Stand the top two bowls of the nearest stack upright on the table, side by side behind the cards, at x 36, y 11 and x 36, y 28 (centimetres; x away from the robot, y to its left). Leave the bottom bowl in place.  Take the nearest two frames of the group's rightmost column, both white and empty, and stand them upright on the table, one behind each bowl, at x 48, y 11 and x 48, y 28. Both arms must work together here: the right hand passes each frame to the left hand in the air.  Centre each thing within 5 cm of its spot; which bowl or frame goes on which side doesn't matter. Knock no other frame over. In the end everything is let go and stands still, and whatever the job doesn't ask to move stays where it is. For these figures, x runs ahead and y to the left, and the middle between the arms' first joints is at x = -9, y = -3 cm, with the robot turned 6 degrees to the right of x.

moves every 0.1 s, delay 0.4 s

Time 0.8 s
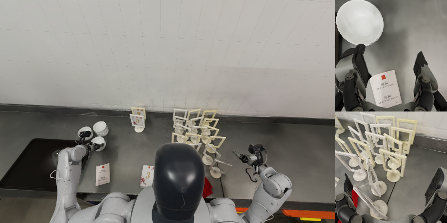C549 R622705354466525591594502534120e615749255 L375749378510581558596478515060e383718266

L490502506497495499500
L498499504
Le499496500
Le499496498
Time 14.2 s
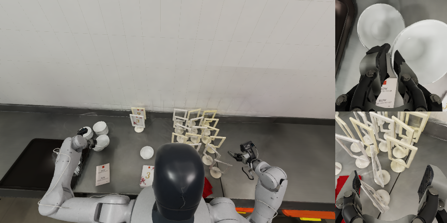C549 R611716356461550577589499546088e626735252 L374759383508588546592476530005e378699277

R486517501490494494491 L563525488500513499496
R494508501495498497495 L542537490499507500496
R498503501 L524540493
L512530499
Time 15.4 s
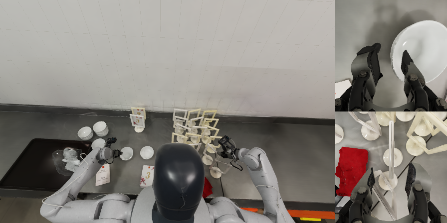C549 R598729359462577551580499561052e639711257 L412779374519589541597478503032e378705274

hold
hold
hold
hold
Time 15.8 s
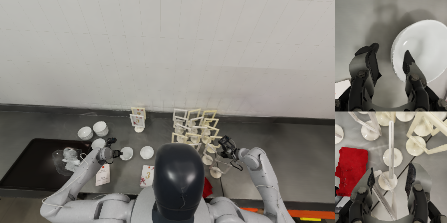C549 R598729359462577551580499560052e639711257 L412780374519589541597477503035e378704274

R496509504 L500490500
R492519509 L500480500
R490528510 L499465501
R490530510 L500457500
R492527508 L499463500
R495522506 L500476499
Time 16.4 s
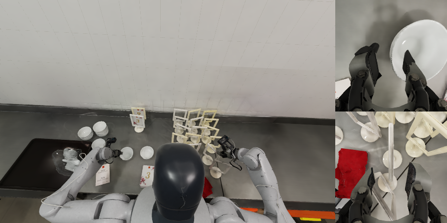C549 R597732361462576552580499560052e639710257 L412776374520589541597477503035e378701274

R498513503499500500460 L500491499
R500505500499500500460 L500497500
R501501500500500500460
R501501500500500500479
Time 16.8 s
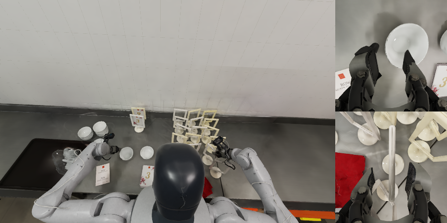C549 R593742365461576552579499561052e640707259 L412762374519589541597478503035e377695273

R501501500500500500489
R502501500500500500489
R501501500500500500489
hold
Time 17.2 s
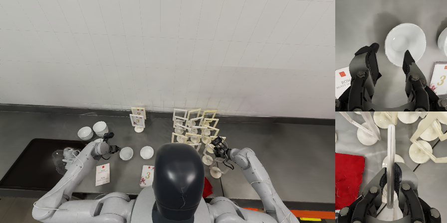C549 R593743365461577551579499561011e640707259 L412761374519589541597477503035e377696273

hold
hold
hold
R502490500 L504496502501501501500
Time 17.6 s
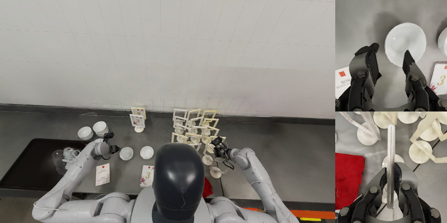C549 R593743365461576551579499561011e640707259 L412761374519589541597477503035e377696273

R503480500501500500490 L508492503503502501500
R505458503503500501490 L515485504506505502500
R506443503504500502490 L519481505508506502500
R509432504505500502490 L526475507510507503500
R509430504505500502490 L529471508512508504500
R508428505506500502490 L532467509513510504505
R507428504506500502490 L532466509513510504505
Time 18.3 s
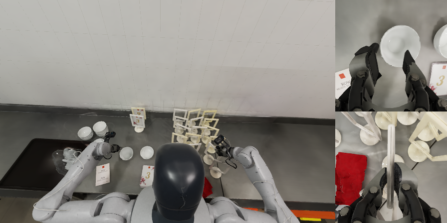C549 R595734365460576551579501561011e640706260 L416757375519587545598480498035e377697272

R498430505506500503490 L532467509514510505505
R488431506506499503490 L533467509514510505500
R468445509506497503490 L532468508513510504500
R452457511506496504490 L532468507513510505500
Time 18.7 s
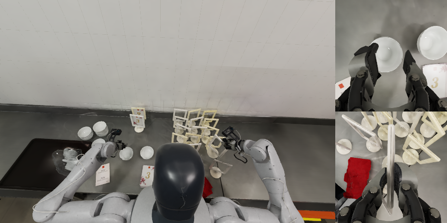C549 R598704365457571555579500561011e641697265 L429744378522578558597487481039e377696273

R440477511505495503490 L532468507513510505500
R435491511504494502490 L532469507513510505500
R432501510503494502490 L532469508514510505506
R433504511503494502490 L533470507513510505506
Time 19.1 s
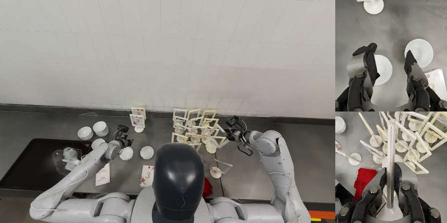C549 R587682369451564560578501563011e640685271 L442731382526567570594498467041e377687276

R432505510503494502490 L533470506513510505505
R432505510503494503490 L532470507513510505500
R431505509503494503490 L532470507513510505500
R432505510503494502490 L533470507513510505500
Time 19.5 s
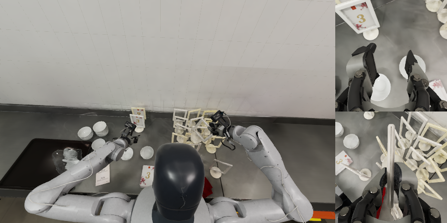C549 R562680375444557560574500568011e637674278 L455718385533554578589511455045e379674280

R431505509503494502490 L532470507512509505500
R432505510503494503490 L530471508511508505500
R435505509503494502490 L525475507510507504505
R440505508503495502490 L520479506508506503505
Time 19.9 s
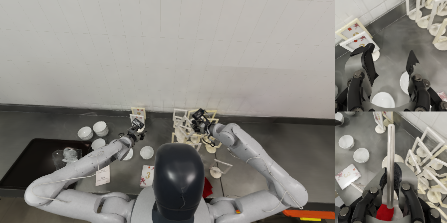C549 R536681381437551559569501572011e629664289 L468705388541540582581526447047e384663285

R455503505502496502490 L514486505506504502500
R469502502501497501490 L509490503504503501500
R485499501e489493505 L504496502
R493499499e495494500 L501497502
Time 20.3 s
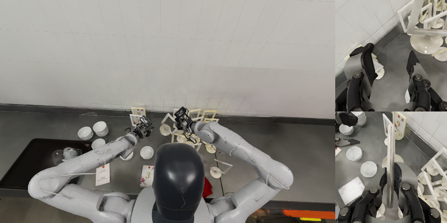C549 R514682386432546558565500576011e619657301 L478696390547532582574537444049e388657289

R499498499 L500499501
R498497499
R498497499
R498497499
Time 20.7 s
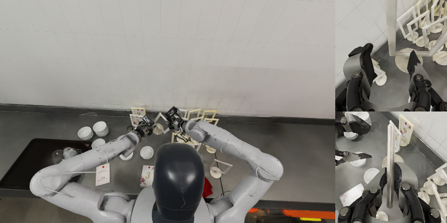C549 R504683387430544556562499578011e613654307 L481692391549529582572540443051e390655291

R499497499
R499498499
hold
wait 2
L505503508
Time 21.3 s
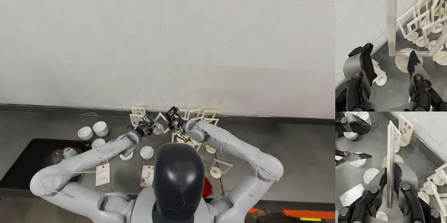C549 R504683387430544556562499578011e612654307 L481692391549529582571540443051e390654291

L509505516
L513509523
L515511527
L513510523
L510508519
L505504510500499500460
